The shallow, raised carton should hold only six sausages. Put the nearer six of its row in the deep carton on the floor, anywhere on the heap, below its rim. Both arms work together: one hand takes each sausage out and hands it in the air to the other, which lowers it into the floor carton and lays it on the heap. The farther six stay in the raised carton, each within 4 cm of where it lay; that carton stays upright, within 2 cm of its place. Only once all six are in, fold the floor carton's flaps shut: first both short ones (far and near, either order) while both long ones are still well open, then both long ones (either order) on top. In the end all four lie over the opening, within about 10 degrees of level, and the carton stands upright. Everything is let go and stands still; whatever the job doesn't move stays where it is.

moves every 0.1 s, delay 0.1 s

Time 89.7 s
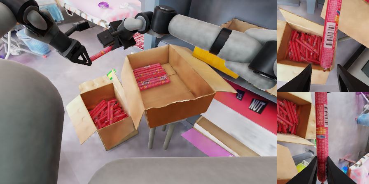C547 R471571381440573531446434552014e572540309 L451577363547585523569481430039e413535272

L503483505501505501500
L503488503500504501500
L501490503500504501500
L502490503500504500500
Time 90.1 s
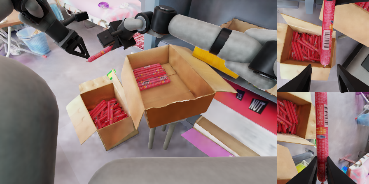C547 R471571381440573531446434551014e572540309 L451570365546586520565482426039e414530273

L501490503501503500500
L502492503501503500500
L502493502500503501500
L501493502500503501500
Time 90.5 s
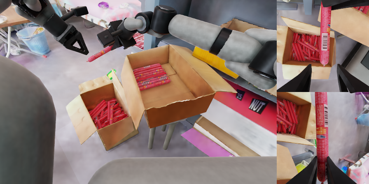C547 R471570381439573531446433551014e572540309 L451567365547587518562482424039e415528274

L502495502
L501498502
hold
L502501500
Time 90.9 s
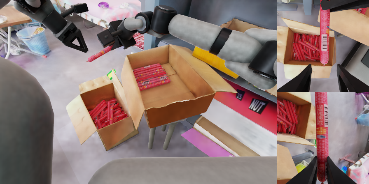C547 R471570381439573531446433551014e572540309 L451565366546587517561483423039e416527275

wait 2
L507506503
L511511506500501500500
L516519507
L516523508500501500500
L513523506500500500496
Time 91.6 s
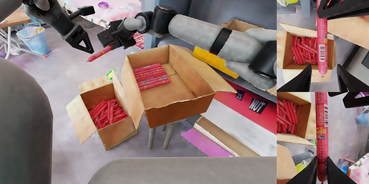C547 R471570381439573531446433551014e572540309 L456568368547587517559484421039e417530278

L510525503
L504516501499499500470
L502508499499500500473
L499503500499499500485
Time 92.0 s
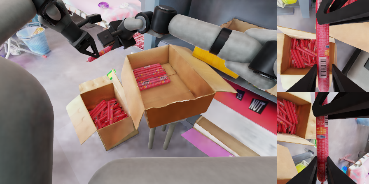C547 R471570381439573531446433551014e572540309 L459574370547586517558483421019e418534280

R500501500500501500490 L499503500499499500494
L499504499499499500494
R500502500499500500504 L499504499499499500494
R501502500499500500518 L499504499
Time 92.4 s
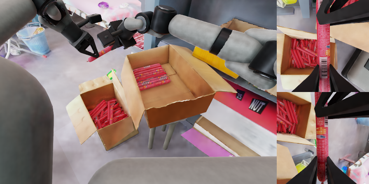C547 R472570381440573531446433551013e572540309 L459574370547586517558483421014e418534280

R500501500500500500518 L499503499
R500501500500501500513
hold
R501502500
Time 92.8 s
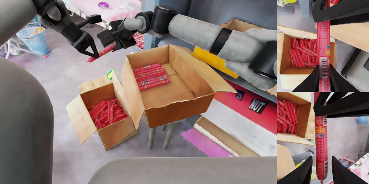C547 R472570381440573531446433552030e573540309 L459575370547587516559483421014e418534280

R501502500
hold
R507492496500500500510
R515483492500500500510
R526482488497502499506 L499507498501497500490
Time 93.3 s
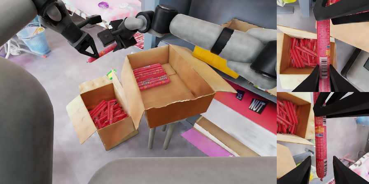C547 R473569380439573531446433551036e574540308 L459575370547587516559483421014e418535280

R534486487493505498500 L498513496501495499490
R534493487492506497500 L497517494500494498490
R534499488490507497500 L493524493500490498504
R535502486488508497500 L492529491501487497500
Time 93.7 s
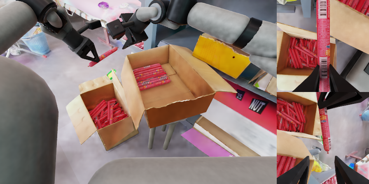C547 R484563375442577528449439560039e584535304 L459579369548585521564483425014e416539278

R531504488490507498500 L494531489500489497500
R531504488490507498500 L493536487499489497500
R533505485488508497500 L494535488501487497490
R531504487489507497500 L495531490500488497490
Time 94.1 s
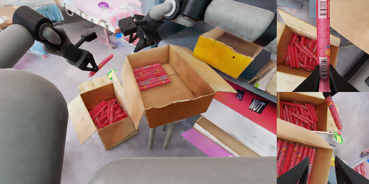C547 R496565370447582521454451574039e591532300 L455589366546583532576482438014e414552273

R531502488489507497500 L501537489498489496504e504537486
R533503485488508497500 L502535491500487497500e508540486
R530503487490508498500 L500529494501488498500
R530505487489508497500 L504532494499488498500
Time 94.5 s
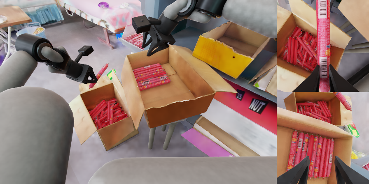C547 R508566365452587514461465585039e597529295 L453602362541582540586480452013e416567267

R532508484487508497500 L504535496499486499500
R527507487489506497500 L507529497500489498490e517532492
R523516490489505495500 L509530498499489498490e520529495
R521525490488506493500 L506531503498486501504
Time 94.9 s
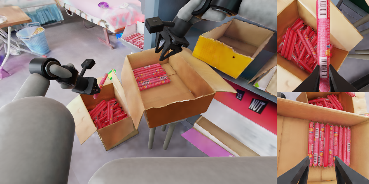C547 R519569360456590505469480593039e602526291 L454614360534583545592479468013e424583264

R517525491489505494500 L509527503498488500500
R511529496491503494500e496510505 L513529501497490501500
R505534498491502493500 L509527505497489503500
R501542496490502492500 L513529506496489503490
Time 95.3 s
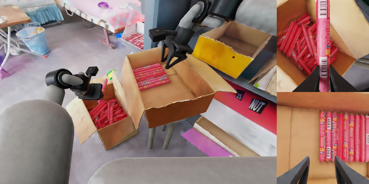C547 R524578358465593495473495596039e601527292 L456625361523585548597482485014e436594265

R500537496492501493500 L515533505495488502490
R500527499494500495500 L517535506495488502504
R500521500495500496500 L515532505495490502500
R500513499497500498500 L512533504495492502500
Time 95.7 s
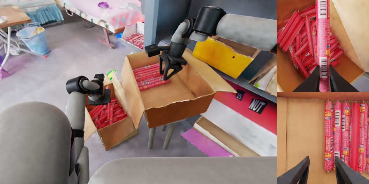C547 R525590357473595487474506597039e597531296 L460638363511589544599486502013e455603268

R500507497 L508534505495493502500
R501503499 L508537505495493502500
R501502499e498494500 L505521505498495501490
R501502499e498493500 L505519506498498501490
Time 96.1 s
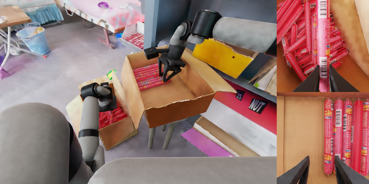C547 R525593357474595485475508596039e595532296 L463652363505593536599490513014e464604271

L501527507496498502504e513498511
R498498502 L501535505494498501500e516496515
L506518507
L502514510500499500500
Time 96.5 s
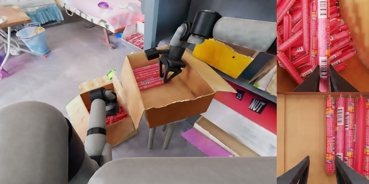C547 R525593357474595484475509596039e595531296 L464665362503596528598492515013e468603274

L499518510499499501500
R500503499 L501522507497499500490
R500503499 L500516507e512494514
L499507510501499500504e513496511
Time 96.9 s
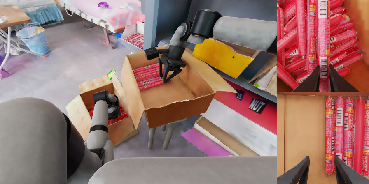C547 R525593357474595485475509596039e595530296 L463674363502597524598494517013e469601278

L503506509500499500500
Re498495500 L505508507
Re498494500 L500505507
L498503508501499501500
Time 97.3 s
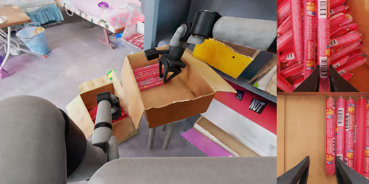C547 R525593356474595484475509596039e595529296 L464678363502598522598494518014e472599281

L498504507
L499503508500500500490
L500504508
L499501507501500500504e507496507
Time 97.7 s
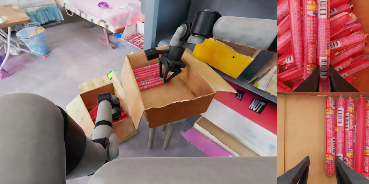C547 R525593357474595484475509596039e595529296 L464680364502598520598495518013e472598284

L500500505e508499503
L501499504
R501502500 L501499504
L501499503
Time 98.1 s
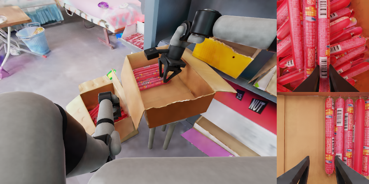C547 R525593357474595485475509596039e595528296 L463680365501598521598495518014e474597285

L501499503501499500490
L501499503501500500504
L501500502
hold
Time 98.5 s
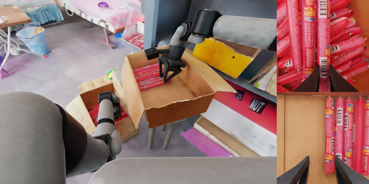C547 R525593357474595485475509596039e595528296 L464680365502598521598494519013e474597285

hold
hold
L499500501500500500490
R501504500
R502507499 L500502500500500500504
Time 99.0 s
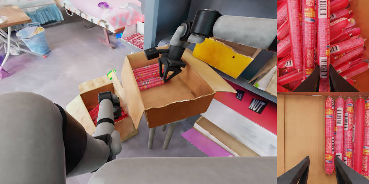C547 R525593357474595484475509596039e595529296 L464680365502598521598494519013e474597285

R502507500 L500502499
R502508500
R503509501501500499500
R503509500
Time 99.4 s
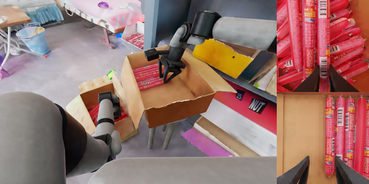C547 R525594357474595484474509596039e595529296 L464680365502598521598494519014e474597285

R503508501
R502508501
R502509500
R502509500
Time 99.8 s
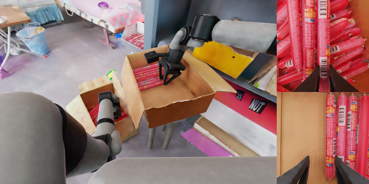C547 R525596356474595485474509596039e595530296 L464680366502598521598494519014e474597285

R502508501
R502508501
R502508501
R502509500 L500501500500500500490
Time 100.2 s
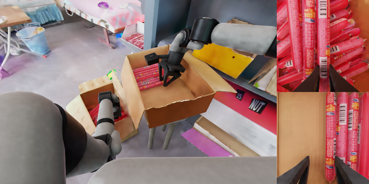C547 R525598357474595485474508596039e595531296 L464680366502598521598494519014e474597285

R503509499
R503509499 L500501500500500500504
R500500500500500500500
hold
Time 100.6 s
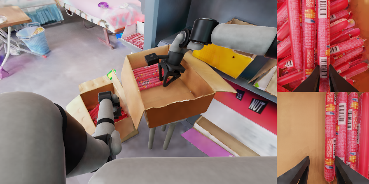C547 R525598357474596486474508596039e595531296 L464680366502598522598494519013e474597285

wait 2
R501503498
R502504495
R503504492
R504504488
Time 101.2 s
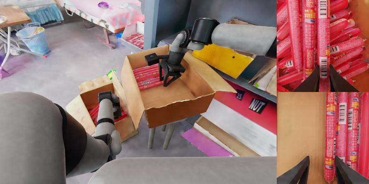C547 R526598357474596486474507596039e595531296 L464680366502598522598494519014e474597285

R504504486
R505504487
R504500491
R502496495
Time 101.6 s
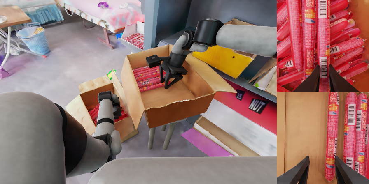C547 R526598353474596487473506596039e597529294 L464680366502598522598494519014e474597285

R500496501
R499496505
R498500508
R498503510
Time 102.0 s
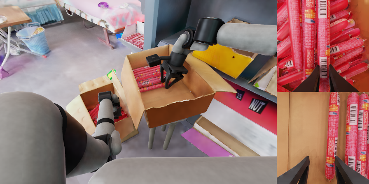C547 R526597353474595485474508596039e597529294 L464680366502598522598494519014e474597285

R498503506
R499504502
R499507500 L500501500500500500490
R501509500 L500501500500500500504
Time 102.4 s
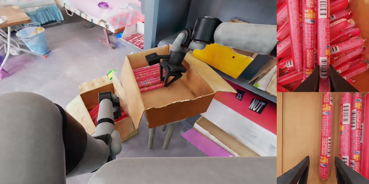C547 R526597355474596486475508596039e596530295 L464680366502598522598494519014e474597285

R501509500
R501509500
R500507500
R500505500 L500502500500500500490
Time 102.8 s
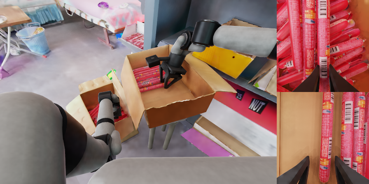C547 R526599355474595485474508596039e596531295 L464680366502598522598494519014e474597285

R500503501
R500502501 L501502500500500500504
R500502501
R500502501
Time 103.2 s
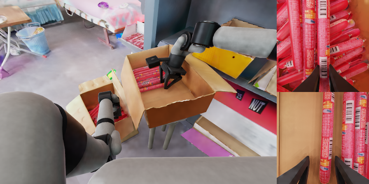C547 R526600355474596485474508596039e596531295 L464680366502598522598494519013e474597285

R500502501
hold
hold
hold
R500501500500500500469 L499501500500500500514
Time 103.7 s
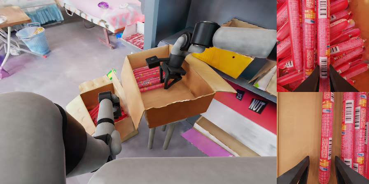C547 R526600355474596485474508596039e596531295 L464680366502598522598494519014e474597285

R500501500500500500469 L499501500500500500513
R500501500500500500482 L500501500500500500510
R500501500500500500493
R500501500500500500494
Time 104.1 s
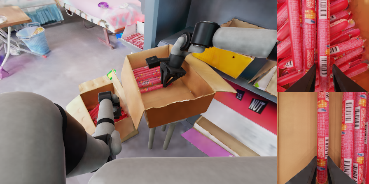C547 R526600355474596485474508596015e596531295 L464680366502598522598494519025e474597285

R500501500500500500494
R502490500 L499489499502500500500
R504479500 L499477499504500500500
R503461501504499505490 L499463496506501499500
R502447502508499510490 L499458492506501499500
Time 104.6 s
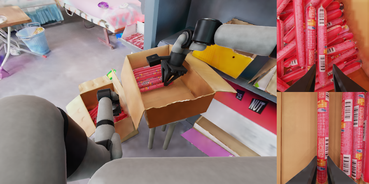C547 R527596355473595486474507596014e597529294 L463672368501596528598494518025e474600281

R499443502511498512490 L498454491507502499500
R498445504512498513504 L499452492508503498500
R488462506511496510500 L497458492507504498500
R481478509511495506500 L495466491505506498500
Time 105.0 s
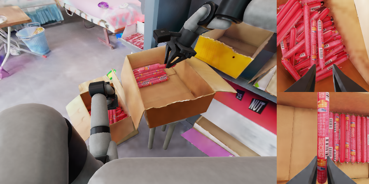C547 R526574357458591498472488595014e603523288 L462651366503592539599491514025e472604273

R474488508510494505500 L496470491504507497500
R481493504506496504490 L496483494502504498500
R478496507507495502490 L487483494502505500500
R471500512509494501504 L489477494503509498500
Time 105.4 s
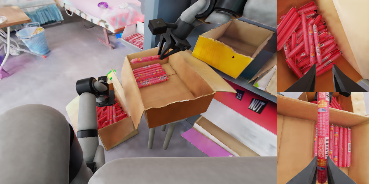C547 R519569361453588506467476591014e602524290 L463640364511589544599485505025e463605269

R461501513511492502500 L484467495505511498500
R477502508506495502500e490514512 L485478498503506501500
R478504508506495501500e490514512 L489482497502507500500
R473503513509495501500 L492478495503509498500
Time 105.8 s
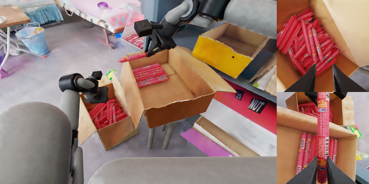C547 R507569365450586513460464584014e597528295 L459631362519586547598482493025e449601267

R463502514510493502500 L488470495504512498500
R474501507506495502500 L490479498503507499500
R477502508506495501500 L491480498502508499500
R472502513509494501490 L495474498502511498500
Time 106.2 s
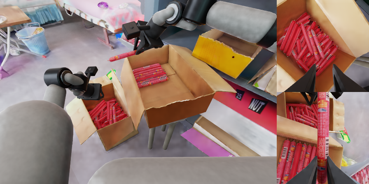C547 R496569370447583519455454577014e591532300 L455623360527584546596479481025e437595265

R464503515511493502490 L490466500503512499500
R474503505506495501504 L492475503503507500500
R476502507506495501500 L494476501502508501500e469465500
R473501514509494501500 L498470500501512499500e463452501
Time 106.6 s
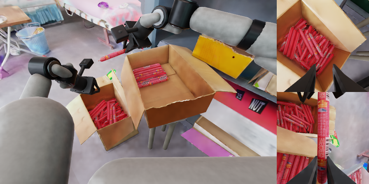C547 R486570374444579524450445567013e583535304 L454612360536582545592478467025e426584265

R467501515510494502500 L488464502501512502500
R469501509508494502500 L489461505502512503507
R475501507507495502500 L496464503500513503507
R481502508506496501500 L495465504500513503505e483440507
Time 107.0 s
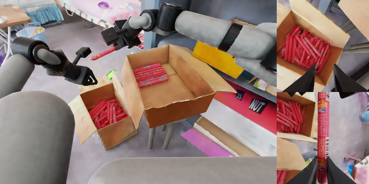C547 R475570380441575530447436556014e576537308 L453599360544581538584478451029e415565266

R489502504503498500500 L493461508501512504505e489440508
R495500501 L493459508500512505505
L496458509500511504500
L497459509501511504505
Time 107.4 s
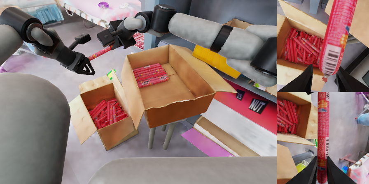C547 R472570381440574531446434552014e572538309 L452586362547584528575479437035e411545269

L497464508501510503500
L498470506501508503500
L499476506501506502500
L503483504500505501500
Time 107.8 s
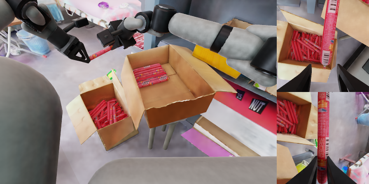C547 R472570381440574531446434552014e572538309 L450574364546586522568482429039e413533272

L503488503500504500500
R500501500500500500490 L503489502500504500500
R500501500500500500504 L502490503500504501500
L502491503500503501500
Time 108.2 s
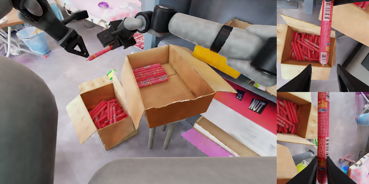C547 R472570381440574531446434552013e572538309 L450569365546587519564482425039e414530274

L503491502501503500500
L502491502501503500500
L500493502500503501500
L501496502
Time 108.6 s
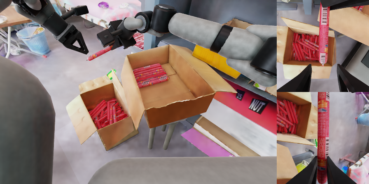C547 R472570381440574531446434552014e572538309 L450566366546587517561483423039e415528274

L503498501
L502500500
L502500500
L502500500
L502500500
hold
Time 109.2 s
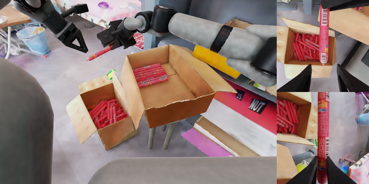C547 R472570381440574531446434552014e572538309 L451565366546587517560483422039e416527275

hold
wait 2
L505506503
L511511506500501499500
L516519508
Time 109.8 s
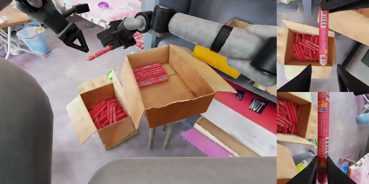C547 R472570381440574531446434552014e572538309 L452566367547587517560483421039e416528276

L516523509
L513525506
L510525503
L503516501499498500469
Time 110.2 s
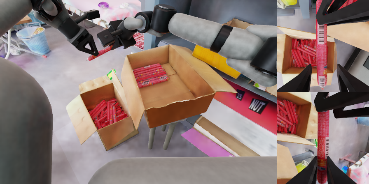C547 R472570381440574531446434552014e572538309 L459572370548586517558484420039e418532280

L500509500499499500469
L498504500499499500481
R500501500500500500490 L499503500500499500494
L499504500500499500494
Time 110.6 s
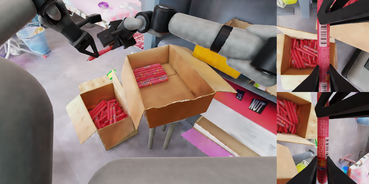C547 R472570381440574531446434552014e572538309 L459574370548586517558483421014e418534280

R499501499500500500504 L499503499499499500494
L499504499
R499501499500500501518 L499502499
R500501500500500501518
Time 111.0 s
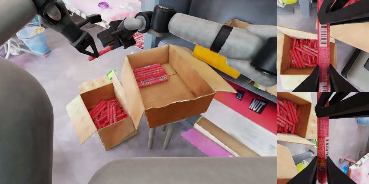C547 R472570381440574531446434552016e572538309 L459574370548586516559483421014e418534280

R500502500500500500513
R501502500
hold
hold
